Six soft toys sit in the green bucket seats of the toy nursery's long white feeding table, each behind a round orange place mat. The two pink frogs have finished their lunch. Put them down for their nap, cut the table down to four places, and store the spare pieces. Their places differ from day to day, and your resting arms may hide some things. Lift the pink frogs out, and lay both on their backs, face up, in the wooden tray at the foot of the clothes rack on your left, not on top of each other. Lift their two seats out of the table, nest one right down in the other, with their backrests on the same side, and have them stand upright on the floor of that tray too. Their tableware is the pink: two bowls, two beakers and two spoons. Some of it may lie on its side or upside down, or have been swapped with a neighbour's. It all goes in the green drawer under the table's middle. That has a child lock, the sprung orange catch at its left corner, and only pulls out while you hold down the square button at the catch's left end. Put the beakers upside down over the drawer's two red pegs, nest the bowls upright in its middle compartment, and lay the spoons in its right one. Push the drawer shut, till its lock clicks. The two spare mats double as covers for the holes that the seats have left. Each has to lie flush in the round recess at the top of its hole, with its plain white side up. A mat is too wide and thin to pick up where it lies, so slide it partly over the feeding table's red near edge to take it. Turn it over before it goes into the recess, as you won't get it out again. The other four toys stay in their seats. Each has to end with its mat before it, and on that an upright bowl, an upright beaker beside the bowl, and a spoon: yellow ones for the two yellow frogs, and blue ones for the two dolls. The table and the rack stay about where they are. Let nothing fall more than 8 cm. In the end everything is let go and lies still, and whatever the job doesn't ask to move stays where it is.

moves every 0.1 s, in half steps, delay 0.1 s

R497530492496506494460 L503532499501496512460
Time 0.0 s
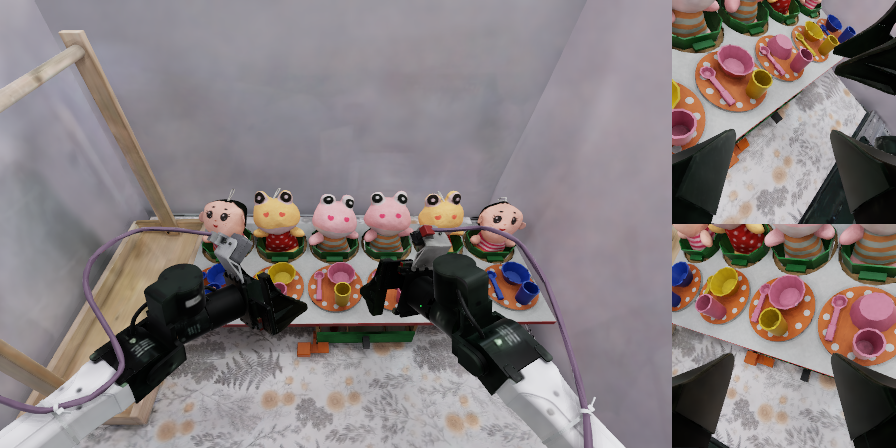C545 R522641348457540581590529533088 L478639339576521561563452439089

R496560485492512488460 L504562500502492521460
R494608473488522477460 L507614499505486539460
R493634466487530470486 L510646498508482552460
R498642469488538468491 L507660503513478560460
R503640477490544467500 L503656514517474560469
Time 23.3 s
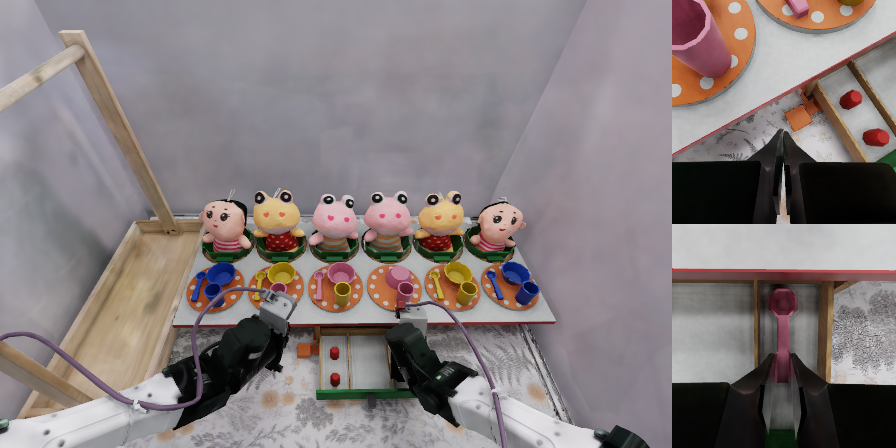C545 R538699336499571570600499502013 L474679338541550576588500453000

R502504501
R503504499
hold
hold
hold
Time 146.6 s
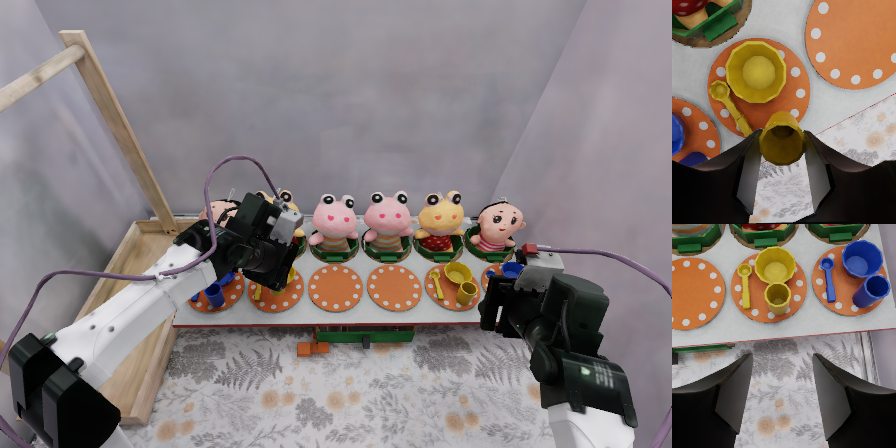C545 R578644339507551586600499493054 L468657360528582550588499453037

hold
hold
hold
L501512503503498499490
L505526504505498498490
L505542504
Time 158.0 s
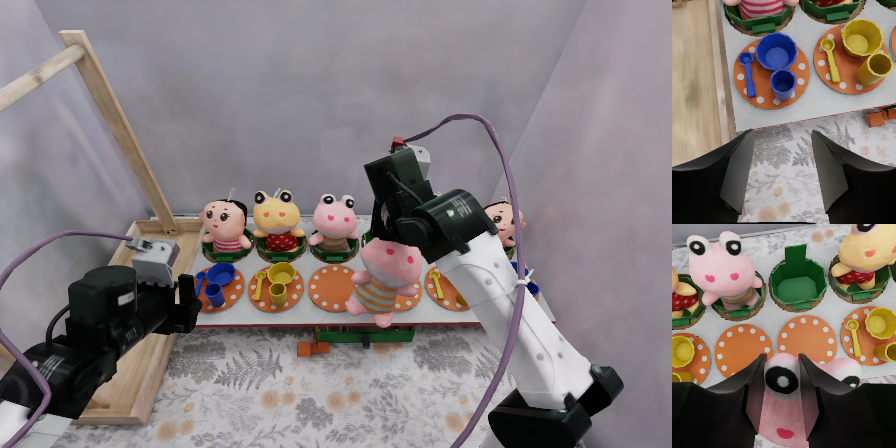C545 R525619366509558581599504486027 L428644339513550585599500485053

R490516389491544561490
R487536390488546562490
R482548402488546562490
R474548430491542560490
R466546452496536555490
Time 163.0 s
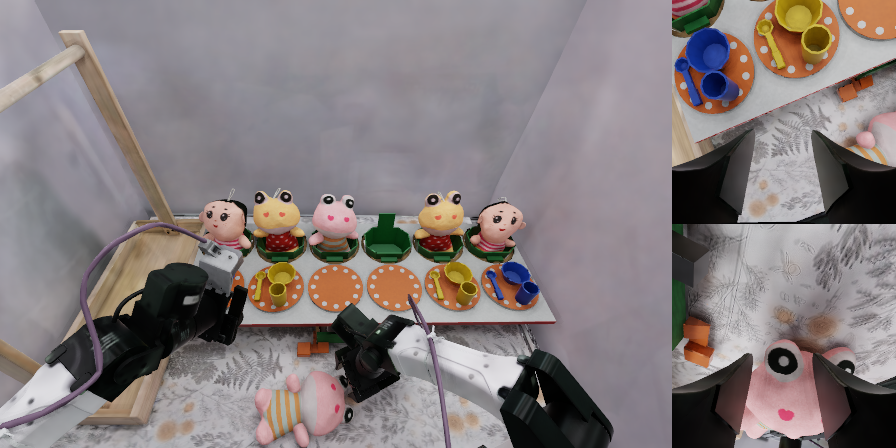C545 R508697322493598519544520412054 L450651336524564573592509462053

R511428496 L556536483485508524500
R538432499508490491500 L560536483486510522500
R560430507516482483500 L569540482482514525500
R600418520531470470500 L588552479479518528500
R631410531542458459500 L599564474477522532500
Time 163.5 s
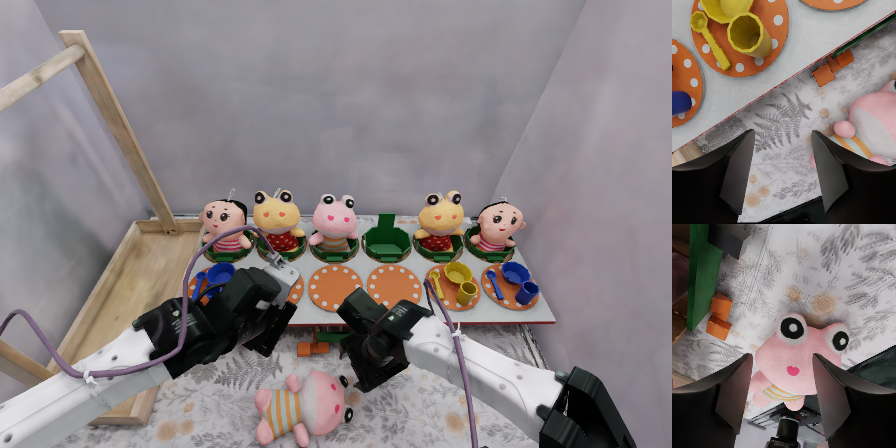C545 R512685323494597522548522415054 L467659334521576562584518449053

R654406537550450450500 L588564473477522532500
R666404540555444443500 L575558474481520529500
R668404541555440439500 L560548478482516525500
R670408542555438435500 L556544477483516523500
R668416541553438429500 L574556471480522526500
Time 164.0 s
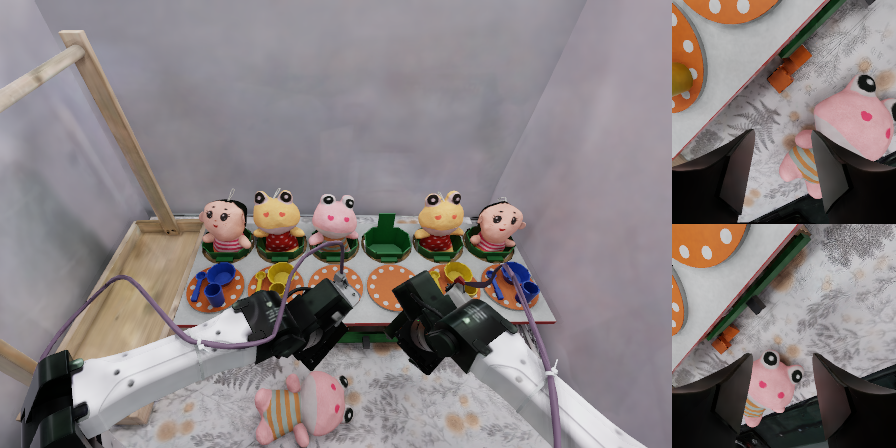C545 R538666329506586550573530439054 L486670331516586549573523435053

R662418543553436429500 L591574466475528533500
R642424545549438434500 L600588461471532535500
R621424549546438439500 L599596458468534538500
R585434546540440450500 L570582459471530535500
R561442544536442457500 L549562463476526531500
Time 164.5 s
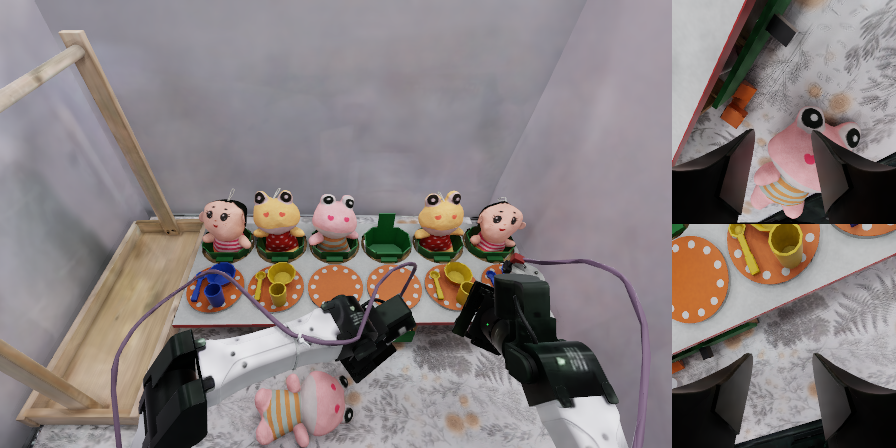C545 R570652334517566573593514466054 L509684329510593536558524422053

R536452542530450467500 L520540465480520526500
R523456538527458473500 L505524469484516521500
R505466533523468482500 L492514474488512517500
R497472527518476488500 L482508477489508515500
R494480524516484494500 L479506478492506514500
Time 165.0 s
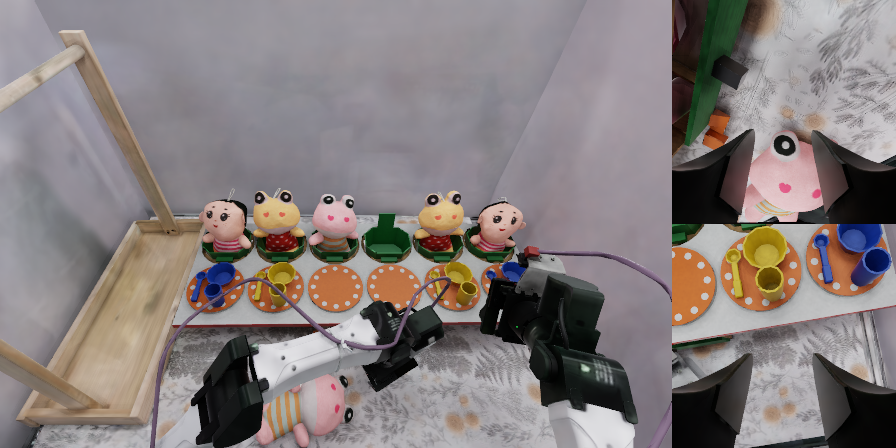C545 R579647337511557582599501486054 L517691327505596528549522416053

R496482520513490495500 L482506481493506510500
R498482519512494497500 L484508482493506510500
R499484517512496497500 L484510482493506510500
R500486515512496499500 L485508485493504510500
R499490513510498498500 L488508488496502509500
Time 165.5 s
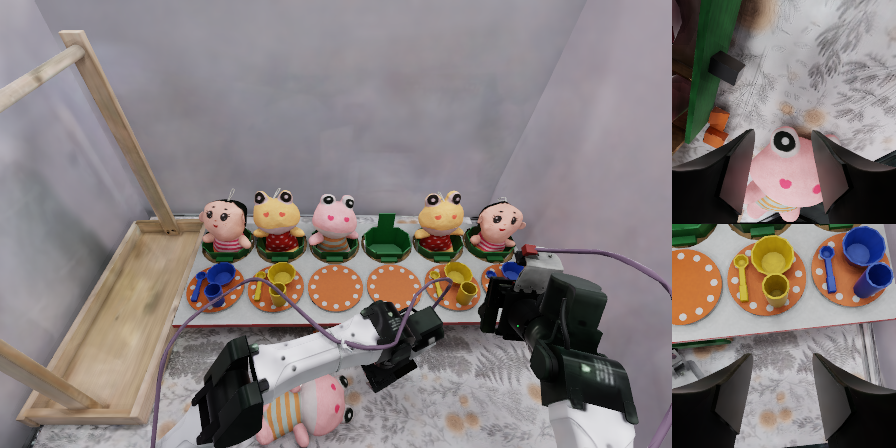C545 R578645338508554584600500491054 L516690326504596527547522414053

R501492507507498499500 L491508492498500505500
R501492503 L496504498
R500496500
hold
hold
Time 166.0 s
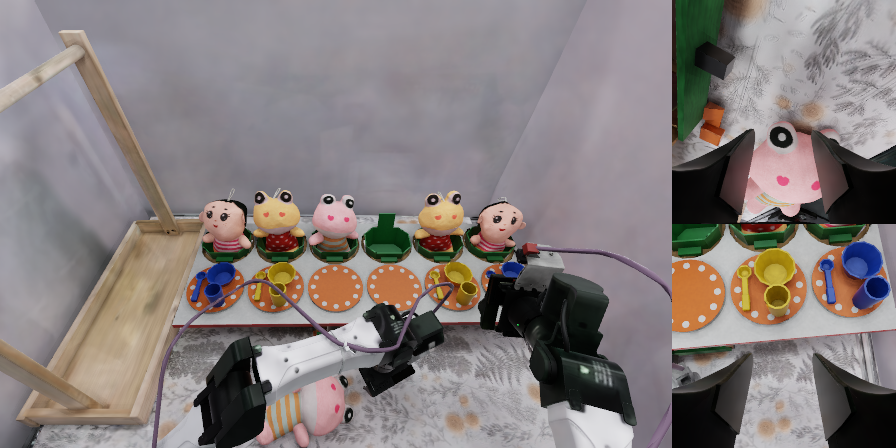C545 R578644340507550586600499493054 L515692324501597525545522414053

hold
hold
hold
L499496502
L501494503
L501494503
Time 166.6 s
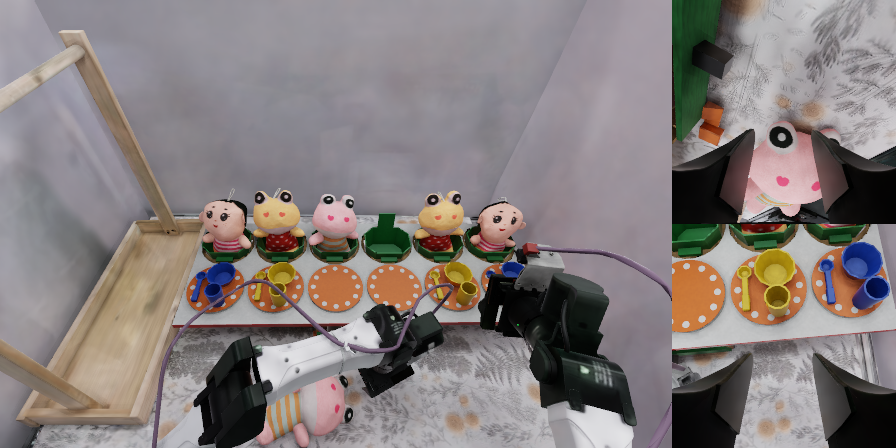C545 R578644340507550586600499492054 L515692324500597525545522413053

L501494503
L499500502498498504500
L495506502497498507500
L495512502495496511500
L491522500494494515500
L486534498494494515500
L479538497494496513500
L479534497496496509500
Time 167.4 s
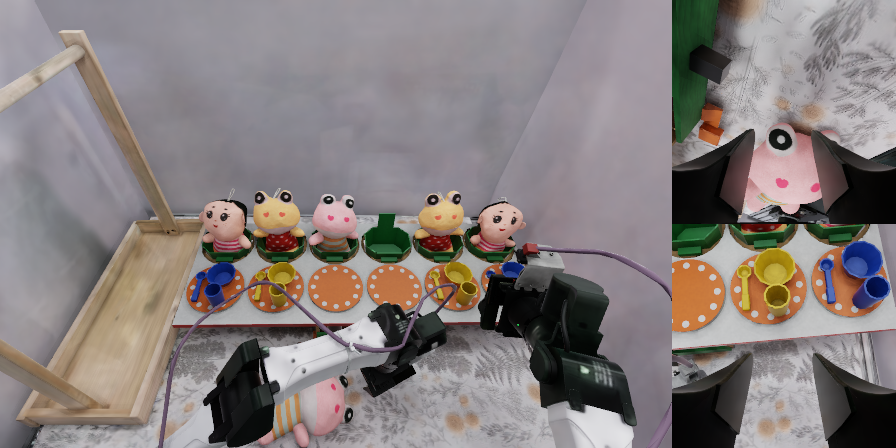C545 R578644340507550586600499492054 L515693324497597523545522413053

L480532500498496505500
L488524503
L493516506
L496502509503496493500
L500490511505496489500
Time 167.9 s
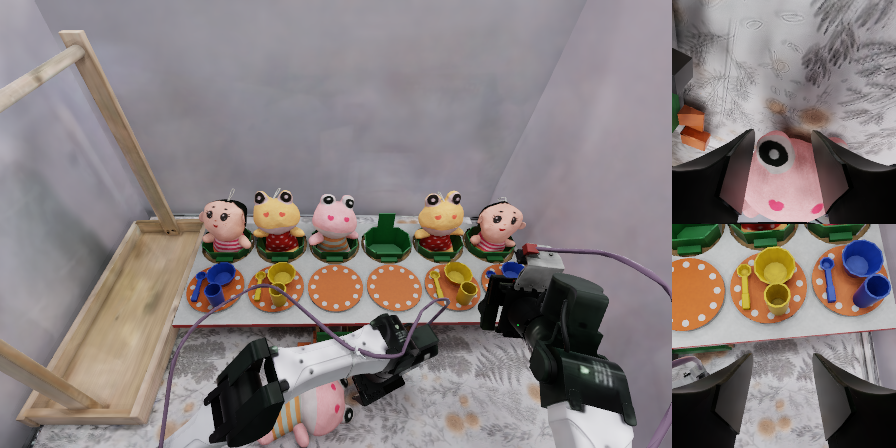C545 R578644340507551586600499492054 L509702322488597519543522413053

L500482511506496487500
L499482508505496489500
L497484507505496489500
L497488507504496491500
L493488506503496493500
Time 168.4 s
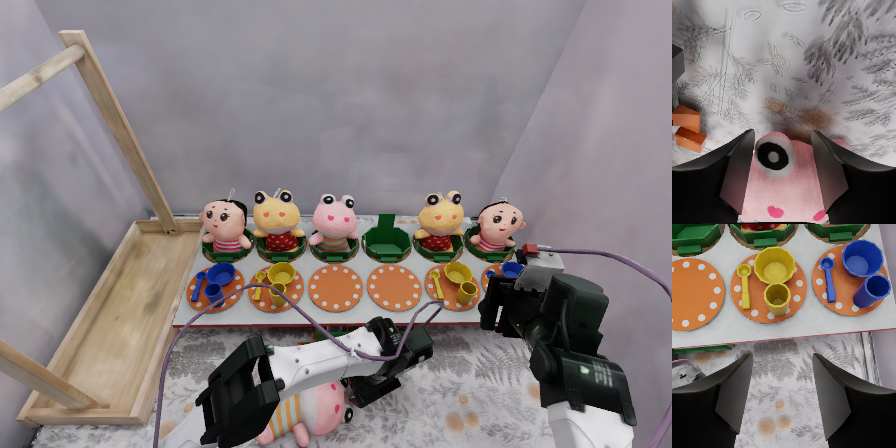C545 R578644340507551586600499492054 L508703321490597520543522413053

L495486507504496491500
L499484508504496491500
L502482510504496491500
L508480512504496491500
L506482511503498493500
